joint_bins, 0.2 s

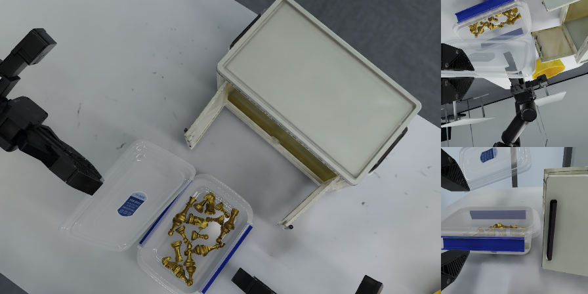R joints 0 -50 36 -89 -78 51 37, 192 -112 107, -7 91 -41, 3 -41 -91, 78. L joints 34 29 21 -128 29 76 -77, 157 164 249, 2 -95 -32, -30 -31 90, 8. Camera 225 -33 954, 14 12 -98, 65 -76 0

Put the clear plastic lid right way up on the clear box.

123 133 134 143 138 123 152 195 114 120 113 144 129 136 132 8
